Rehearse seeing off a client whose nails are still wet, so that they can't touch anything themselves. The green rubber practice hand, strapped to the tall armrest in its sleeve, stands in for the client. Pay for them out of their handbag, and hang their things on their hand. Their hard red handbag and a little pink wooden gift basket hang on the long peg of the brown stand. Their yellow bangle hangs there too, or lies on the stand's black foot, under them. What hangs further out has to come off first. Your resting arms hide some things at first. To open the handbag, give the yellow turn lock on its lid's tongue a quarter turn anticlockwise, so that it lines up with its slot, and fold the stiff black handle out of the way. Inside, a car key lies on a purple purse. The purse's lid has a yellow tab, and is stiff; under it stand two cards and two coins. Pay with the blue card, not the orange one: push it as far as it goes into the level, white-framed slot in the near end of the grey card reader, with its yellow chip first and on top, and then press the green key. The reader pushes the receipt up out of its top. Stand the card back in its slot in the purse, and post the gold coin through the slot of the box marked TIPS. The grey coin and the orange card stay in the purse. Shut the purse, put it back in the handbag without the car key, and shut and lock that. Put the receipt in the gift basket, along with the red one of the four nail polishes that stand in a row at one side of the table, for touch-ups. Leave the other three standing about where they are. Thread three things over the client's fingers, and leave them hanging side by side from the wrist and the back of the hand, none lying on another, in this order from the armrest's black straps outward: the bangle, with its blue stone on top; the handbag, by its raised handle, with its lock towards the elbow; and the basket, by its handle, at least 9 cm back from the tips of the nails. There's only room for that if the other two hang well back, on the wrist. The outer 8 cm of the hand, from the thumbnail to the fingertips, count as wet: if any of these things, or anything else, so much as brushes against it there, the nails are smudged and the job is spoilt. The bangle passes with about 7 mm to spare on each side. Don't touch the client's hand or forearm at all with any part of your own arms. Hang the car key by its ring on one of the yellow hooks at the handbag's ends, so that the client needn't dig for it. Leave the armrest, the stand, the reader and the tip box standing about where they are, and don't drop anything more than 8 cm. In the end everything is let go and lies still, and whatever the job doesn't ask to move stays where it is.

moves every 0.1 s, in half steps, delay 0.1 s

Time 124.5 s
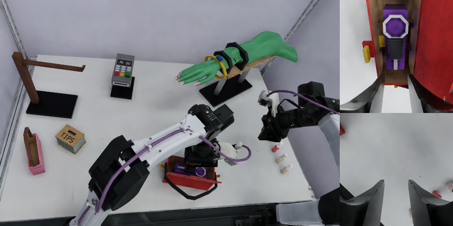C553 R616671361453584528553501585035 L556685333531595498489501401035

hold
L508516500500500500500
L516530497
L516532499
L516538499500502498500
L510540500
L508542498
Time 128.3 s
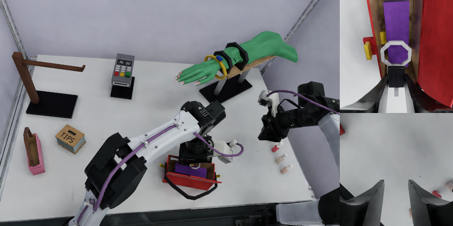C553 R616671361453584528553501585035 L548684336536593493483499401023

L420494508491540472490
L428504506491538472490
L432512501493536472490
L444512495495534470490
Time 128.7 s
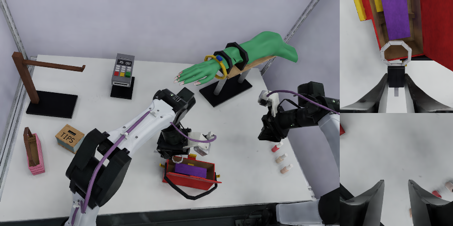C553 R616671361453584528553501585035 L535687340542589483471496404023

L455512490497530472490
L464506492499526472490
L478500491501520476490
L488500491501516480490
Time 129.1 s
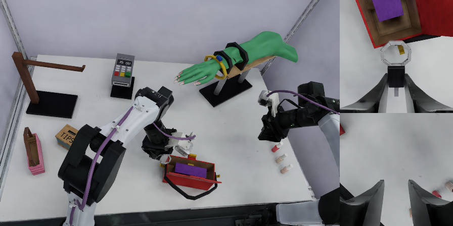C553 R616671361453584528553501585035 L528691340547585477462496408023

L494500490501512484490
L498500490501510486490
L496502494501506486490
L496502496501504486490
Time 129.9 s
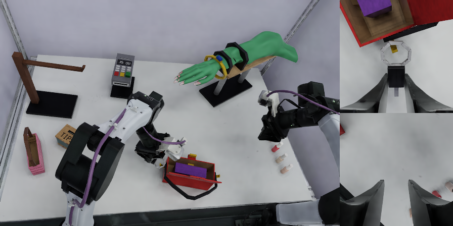C553 R616671361453584528553501585035 L525697339549583473455498411023

L502486498502502490490
L502484498502500490490
L502484496500500490490
L502484496500500490490
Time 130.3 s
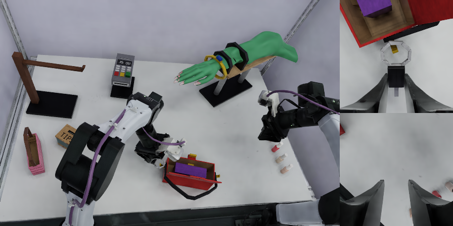C553 R616671361453584528553501585035 L525697339550583474455499411023

L500486496500500492490
L500490496
L500496494
L500500494
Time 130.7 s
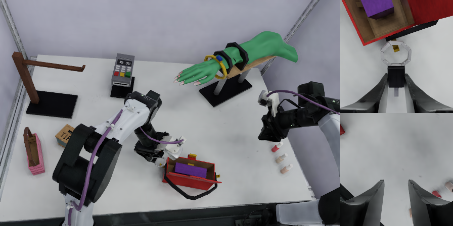C553 R616671361453584528553501585035 L525695339553581475455501411023

L498502494
L498502496
L498502496
hold
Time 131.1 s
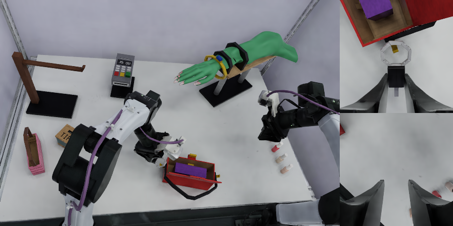C553 R616671361453584528553501585035 L525695339553581474455501411023

hold
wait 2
L498518500500498498490
L496530500
L496536502502498496490
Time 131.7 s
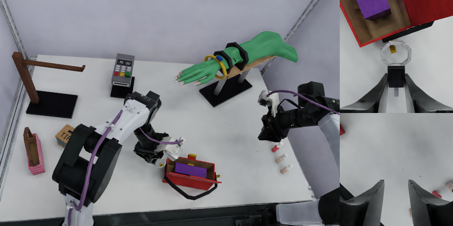C553 R616671361453584528553501585035 L524697337552580472455498411024

L501528512501498486490
L507522518499498480490
L507526516497500478490
L509526516497502482490
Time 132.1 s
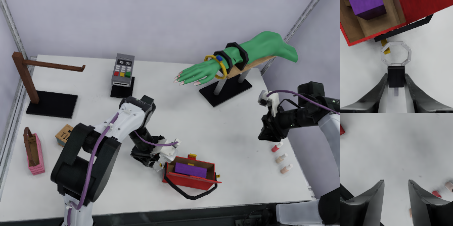C553 R616671361453584528553501585035 L523699337558577472457500410024

L510528509493502480490
L510530507493502478490
L510530506491502476490
L510524506493502482490
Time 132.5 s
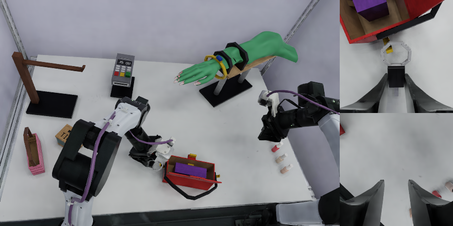C553 R616671361453584528553501585035 L523702338563571470457500410024

L510518506495502488490
L506516504498502494490
L506514504
L504514504
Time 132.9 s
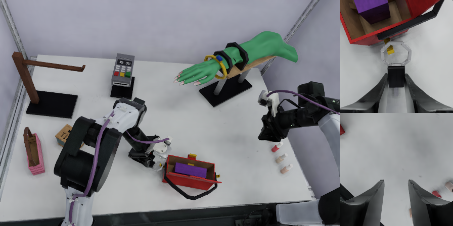C553 R616671361453584528553501585035 L524703338567567468456501410024

L504514504
L502514504
L500510504
L498506502
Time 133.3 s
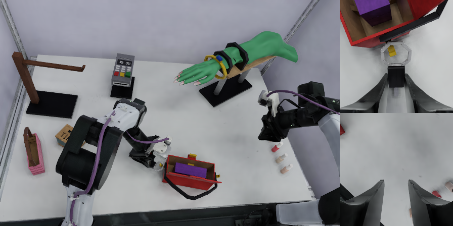C553 R616671361453584528553501585035 L525704338568565468456501410024

L496504500
L494504500
L494504500
L496502500
L496502500
L496502500
L496504500
L496502500
L496502500
L496502500500500504517
L496502500500500504517
L496502500500500504516
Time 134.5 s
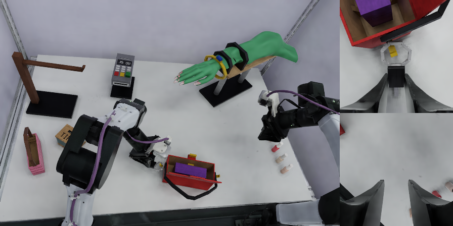C553 R616671361453584528553501585035 L524704339568566468456501410031

hold
L506494500
L506492500
L506492500
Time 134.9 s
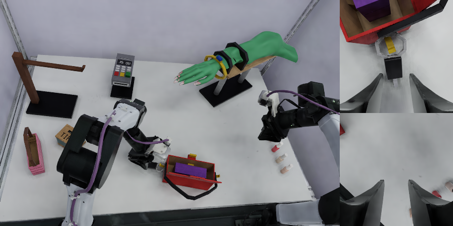C553 R616671361453584528553501585035 L523705338566568468456500410040

L500468502
L492444506
L503420512504494498500
L515404515508488498500
L548394506512476503500
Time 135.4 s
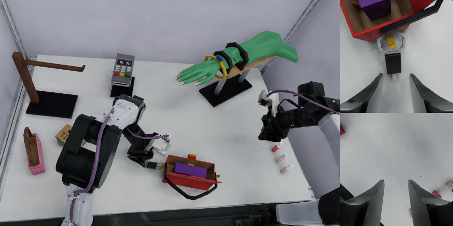C553 R616671361453584528553501585035 L523700340566568468458498409040

L576384502514466509500
L598406497515466511500
L604434503513464511500
L593464509511462511500
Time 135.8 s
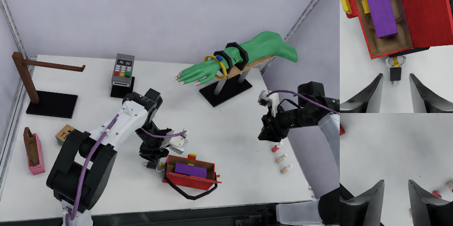C553 R616671361453584528553501585035 L535686335565572477468499405040

L583484512508464510500
L575486512512468507500
L567484513514474503500
L557486513514478501500
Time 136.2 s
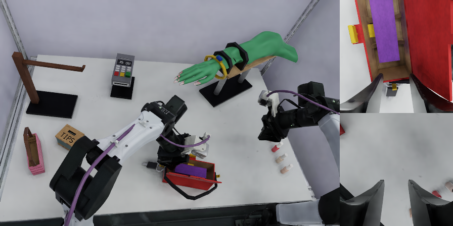C553 R616671361453584528553501585035 L545688332561578483480495402040

L547484516514482499500
L537490518514486495500
L531496520514490495500
L527500521514492493500
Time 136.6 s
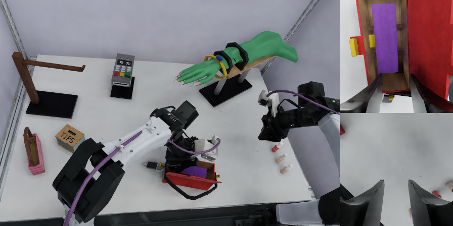C553 R616671361453584528553501585035 L549688331559580487485495401040

L525506515512494495500
L523512511510496496500
L522514509510496496500
L521512511510498496500
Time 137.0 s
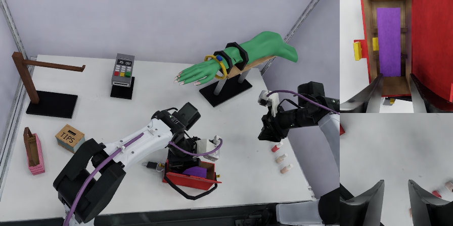C553 R616671361453584528553501585035 L551689331560580490488497401040

L519508511510498496500
L519502513510498496500
L517502513510498496500
L515502511508500496500
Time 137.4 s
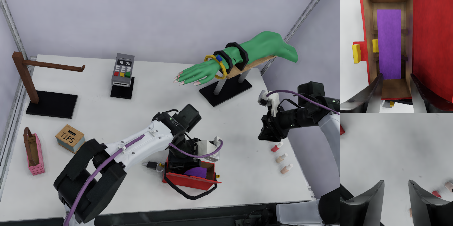C553 R616671361453584528553501585035 L552690331560580491489497401040

L515502511508500496500
L512502509508500496500
L510502507506500498500
L506500506
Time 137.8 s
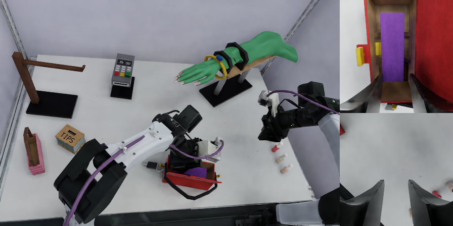C553 R616671361453584528553501585035 L553690332561579493489500401040

L502498504
hold
hold
hold
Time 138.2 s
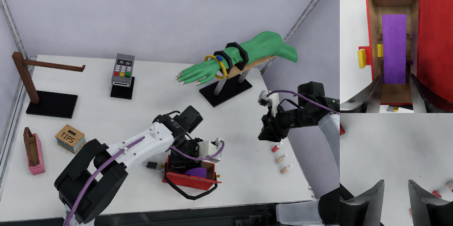C553 R616671361453584528553501585035 L553691333561579494489501401040

hold
L500498502
L500498504
L500498504
L500496504
L500494504
L502494502
L502494502
L502494502
L502494502
L502494502
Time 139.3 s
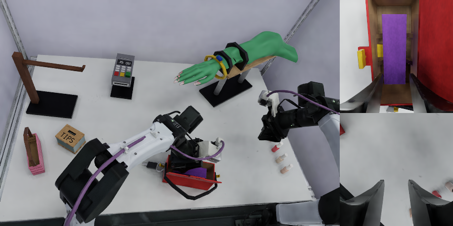C553 R616671361453584528553501585035 L554691333561579494489501401040

hold
hold
hold
hold
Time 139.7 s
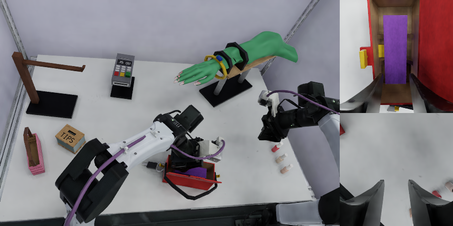C553 R616671361453584528553501585035 L554690333561579494489501401040

L502514500
L502524500
L502532500
L502530500
L498534496
L498534496
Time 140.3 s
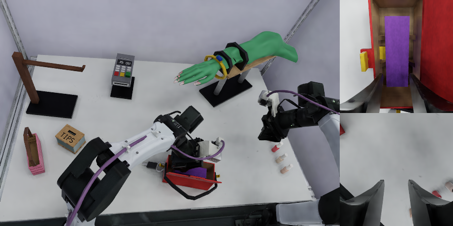C553 R616671361453584528553501585035 L554692334561579494489501401040

L498536496
L498536496
L498538496
L496534496
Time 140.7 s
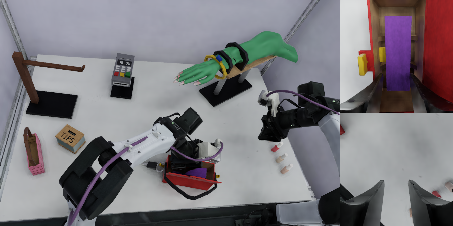C553 R616671361453584528553501585035 L554695334561579494489501401040

L496528496
L496522496
L496522494
L494522492
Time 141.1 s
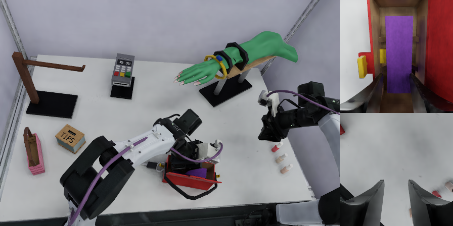C553 R616671361453584528553501585035 L555696334562579494489502401040

L494522492
L492522492
L492522494
L492522494
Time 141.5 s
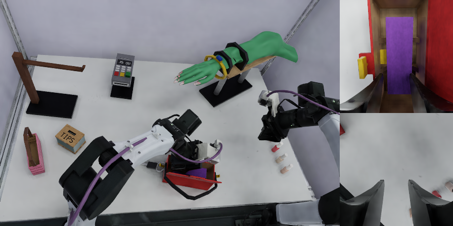C553 R616671361453584528553501585035 L555696334562578495489502401040

L492522494
L492522494
L492522494
L492522492
L492522494
L492514492496500504505
L492506492496500504505
L492498490496500504505
L492490490
L492490492
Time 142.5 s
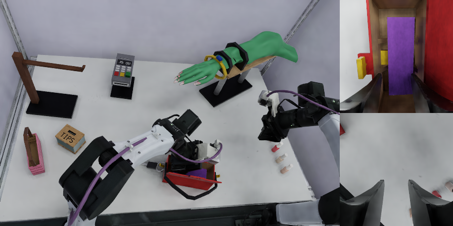C553 R616671361453584528553501585035 L555696334563578494488502401045

L492490492
L492490494
L492490494
L494490494
L492490494
L494490494
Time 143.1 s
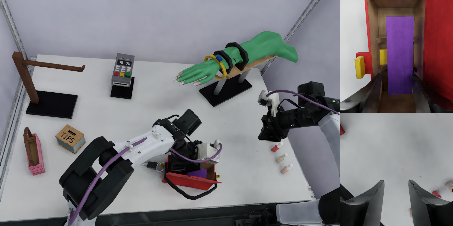C553 R616671361453584528553501585035 L554696333562578493488500401045

L500486500
L506486504
L506486504
L508488504504502496500
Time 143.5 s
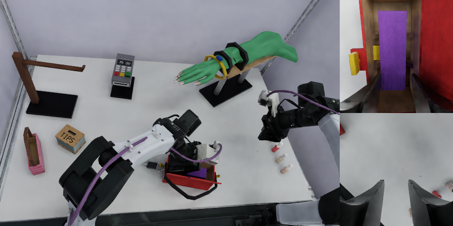C553 R616671361453584528553501585035 L553696332560580492489499401045

L506490504504502496500
L506490504
L504492504
L504492504
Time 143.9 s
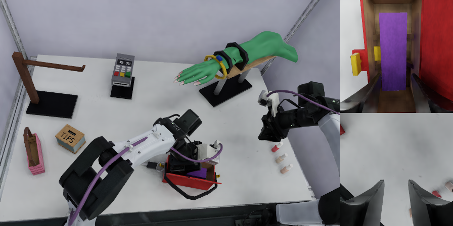C553 R616671361453584528553501585035 L554696332560580492489499401045

L504494504
L502496502
hold
hold
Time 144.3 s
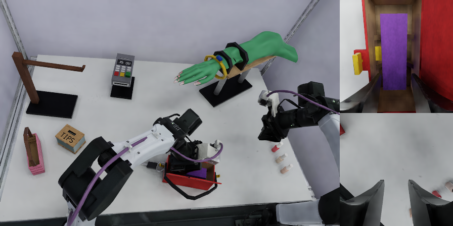C553 R616671361453584528553501585035 L554695333560579493489500401045

hold
hold
hold
hold
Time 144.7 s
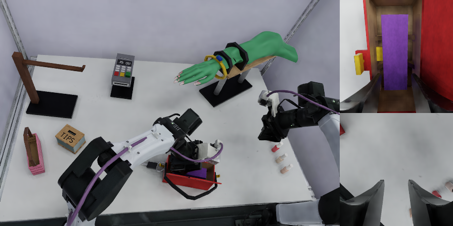C553 R616671361453584528553501585035 L554695333561579493488501401045

hold
hold
L500508498498500500496
L500516498
L500520498
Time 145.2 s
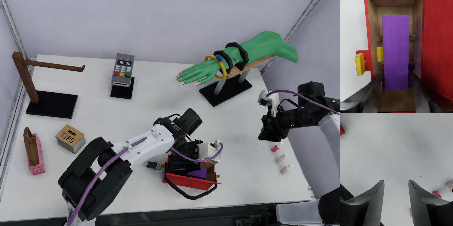C553 R616671361453584528553501585035 L554694333561579494488502401042

L498528496
L496536494
L494538490494500504500
L492534490494500504500
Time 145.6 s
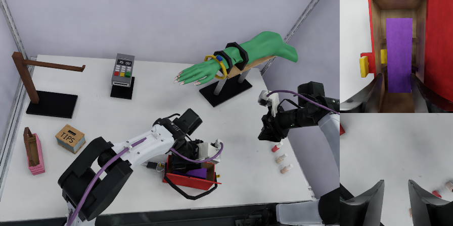C553 R616671361453584528553501585035 L555695334563578495488503401042

L494530490494500504500
L492530490494500504500
L492528490492500506500
L492528490492498506500
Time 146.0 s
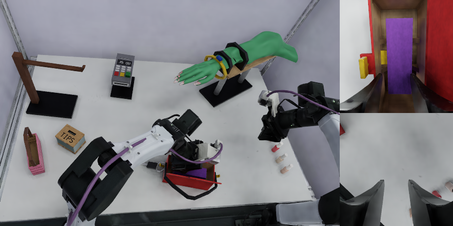C553 R616671361453584528553501585035 L555696334563578495488504401042

L492524490494498504500
L494524492494498504500
L494522492494498506500
L492522492494498506500
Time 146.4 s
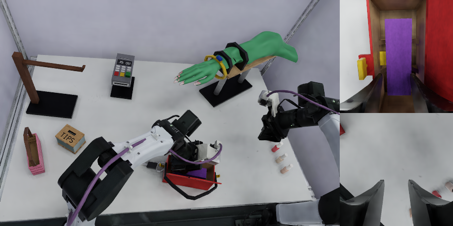C553 R616671361453584528553501585035 L555696334564577495488504401042

L490522493494498508500
L490522493494498506500
L490520493494498506500
L490522493494498506500
L490520493494498508500
L490522493494498508500
L490522493494498508500
L490522493494498508500
L490508491494498508505
L487494487494498508505
